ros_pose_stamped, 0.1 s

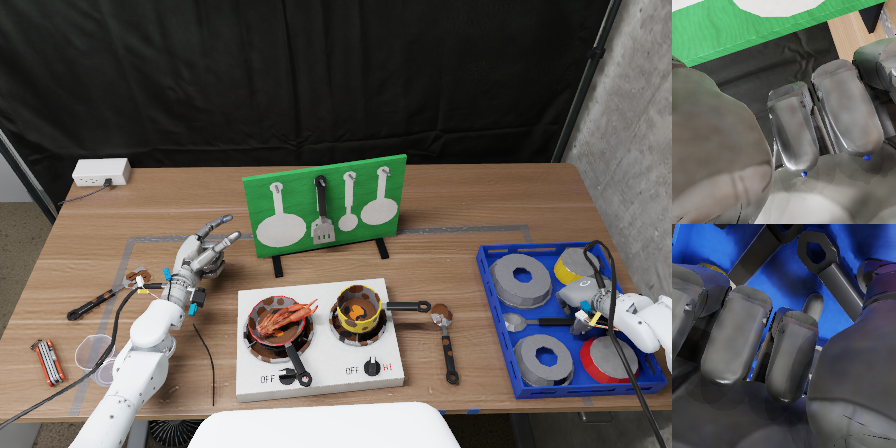R 474 -548 23, -2 -31 -95, -100 8 -1, 32, tips -63 -142 233, -59 -183 233, -30 -144 134, -9 -147 130, 10 -154 122. L 650 195 152, 35 -93 9, 84 27 -47, 95, tips -74 115 223, -77 229 222, -30 153 127, -9 155 124, 10 161 115. Camera -88 3 1013, 66 -3 -75, -4 -100 0
right_pose: {position: {x: 0.4738, y: -0.5476, z: 0.0234}, orientation: {x: 0.670, y: -0.725, z: 0.108, w: 0.112}}
right_gripper: {position: 0.0317}
right_thumb: {thumb_x: -0.0630, thumb_y: -0.1422, thumb_z: 0.2326}
right_index: {index_x: -0.0594, index_y: -0.1827, index_z: 0.2330}
right_middle: {middle_x: -0.0298, middle_y: -0.1443, middle_z: 0.1339}
right_ring: {ring_x: -0.0090, ring_y: -0.1467, ring_z: 0.1304}
right_little: {little_x: 0.0100, little_y: -0.1536, little_z: 0.1224}
left_pose: {position: {x: 0.6505, y: 0.1948, z: 0.1520}, orientation: {x: 0.237, y: 0.633, z: -0.554, w: 0.487}}
left_gripper: {position: 0.0950}
left_thumb: {thumb_x: -0.0744, thumb_y: 0.1152, thumb_z: 0.2231}
left_index: {index_x: -0.0773, index_y: 0.2289, index_z: 0.2219}
left_middle: {middle_x: -0.0300, middle_y: 0.1533, middle_z: 0.1274}
left_ring: {ring_x: -0.0091, ring_y: 0.1550, ring_z: 0.1235}
left_little: {little_x: 0.0102, little_y: 0.1608, little_z: 0.1153}

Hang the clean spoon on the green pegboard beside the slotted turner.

right_pose: {position: {x: 0.4730, y: -0.5473, z: 0.0184}, orientation: {x: 0.670, y: -0.726, z: 0.108, w: 0.112}}
right_gripper: {position: 0.0340}
right_thumb: {thumb_x: -0.0630, thumb_y: -0.1424, thumb_z: 0.2326}
right_index: {index_x: -0.0593, index_y: -0.1824, index_z: 0.2330}
right_middle: {middle_x: -0.0298, middle_y: -0.1443, middle_z: 0.1340}
